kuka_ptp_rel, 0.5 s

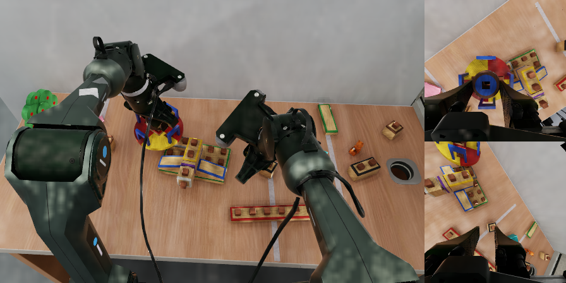R joints 9 69 -45 -2 43 -44, 281 -105 142, 46 8 -88, 74 -59 33, 27. L joints -1 100 -74 -8 59 39, 373 129 112, 20 -12 -97, -58 -82 -1, 51. Camera -112 -31 712, 58 3 -81, 6 -100 0

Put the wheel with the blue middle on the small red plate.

R: GRIP(28.1)
L: PTP_REL {A1 0.02, A2 0.59, A3 1.11, A4 -0.16, A5 -1.62, A6 0.30}
L: GRIP(9.7)
